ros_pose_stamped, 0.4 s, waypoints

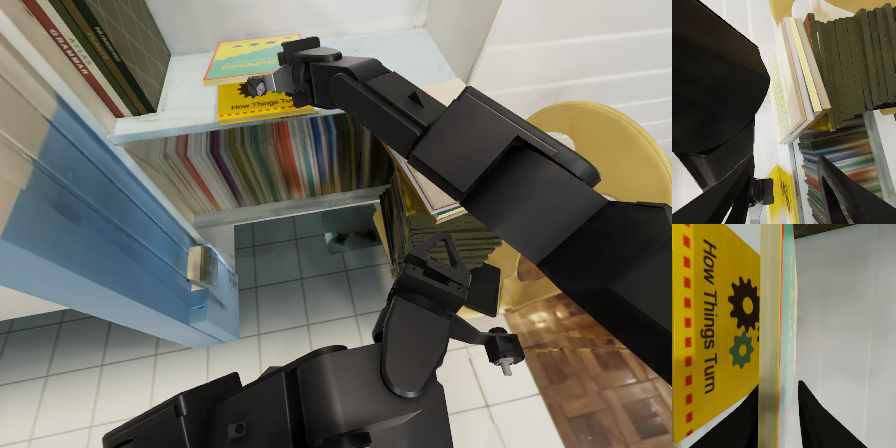R 766 116 97, 77 52 -36, 37 9 92, 24. L 377 -105 96, 86 -44 -24, -21 11 -97, 49. Base. Camera 220 23 445, 50 0 -87, -1 -100 -1
right_pose: {position: {x: 0.7663, y: 0.1159, z: 0.0973}, orientation: {x: 0.436, y: 0.701, z: 0.515, w: 0.231}}
right_gripper: {position: 0.0239}
left_pose: {position: {x: 0.3768, y: -0.1046, z: 0.0963}, orientation: {x: -0.411, y: 0.671, z: -0.528, w: 0.321}}
left_gripper: {position: 0.0492}
base: {forward: 0.0000, left: 0.0000, turn_left: 0.000}

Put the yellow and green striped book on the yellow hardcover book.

right_pose: {position: {x: 0.7591, y: 0.1175, z: 0.0599}, orientation: {x: 0.473, y: 0.733, z: 0.459, w: 0.172}}
right_gripper: {position: 0.0499}
left_pose: {position: {x: 0.3769, y: -0.1045, z: 0.0962}, orientation: {x: -0.411, y: 0.671, z: -0.527, w: 0.321}}
left_gripper: {position: 0.0496}
base: {forward: 0.0000, left: 0.0000, turn_left: -0.001}
